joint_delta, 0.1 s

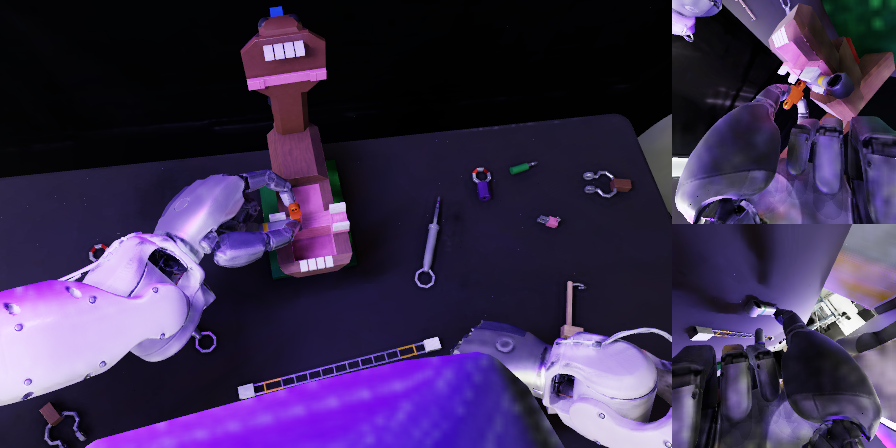R joints 13 -69 41 113 -115 -2 15, 252 -130 40, -22 49 -84, -91 -41 0, 32, tips -49 -71 195, -47 -115 200, -27 -77 97, -7 -80 92, 12 -87 82. L joints 104 -40 -43 101 -45 -41 1, 480 27 181, 11 -78 -62, 99 11 3, 18, tips -45 78 187, -44 111 193, -27 81 96, -7 82 90, 12 88 79. Camera 173 13 798, 42 -6 -91, -13 -99 0

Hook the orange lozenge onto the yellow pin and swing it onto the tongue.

R500500500500500500500501t500499500i500501500 L502498499503499500499484t500500500i500500500m500500500
